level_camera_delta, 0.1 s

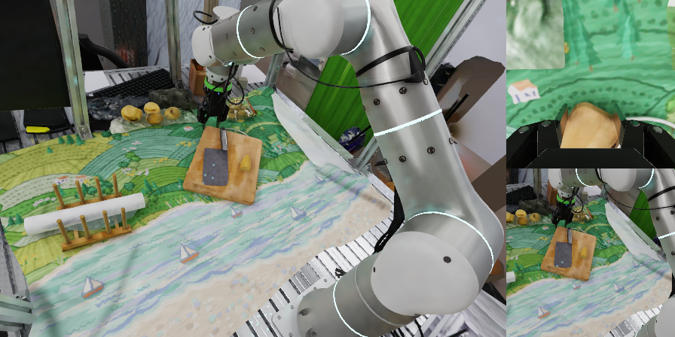R -3 710 908, 0 100 1, 92 0 40, 53. Camera 730, 17 70 70, 97 -23 0

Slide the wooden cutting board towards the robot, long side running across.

R518502496499504500501
